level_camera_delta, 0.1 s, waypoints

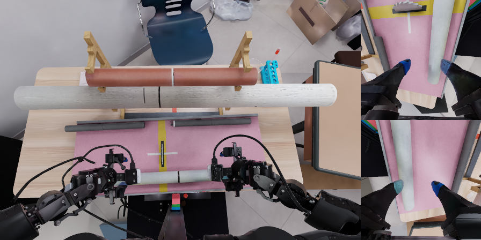R 165 686 40, -26 95 18, -4 -19 98, 67. L -179 688 20, 25 95 19, 6 18 -98, 67. Camera 833, 2 96 29, 100 -2 0

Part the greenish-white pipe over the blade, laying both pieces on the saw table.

R501506482493498502501 L517507483496500498501
